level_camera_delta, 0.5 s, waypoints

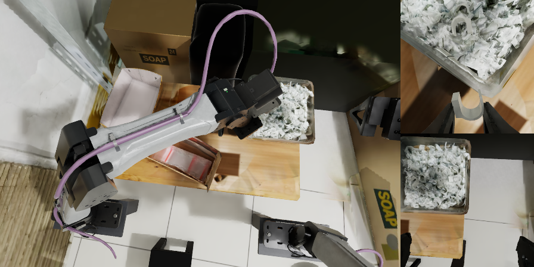R 355 390 141, 3 89 45, 100 1 -9, 90. L 129 563 189, 37 91 17, 51 -4 -86, 24. Camera 701, 0 97 26, 100 0 0

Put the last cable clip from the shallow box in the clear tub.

R500500500 L550528512508490494495
